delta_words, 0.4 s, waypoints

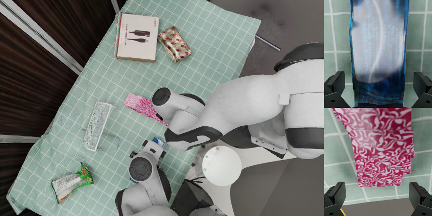R 106 1097 53, 34 89 -30, 66 0 75, 74. L -66 1095 -75, 0 100 0, 85 0 -53, 81. Camera 1126, 0 99 14, 100 0 0

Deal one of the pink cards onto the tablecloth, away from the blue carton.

R right 5 down 6 near 1 ccw 1 L right 1 up 38 tipaway 0 close 1
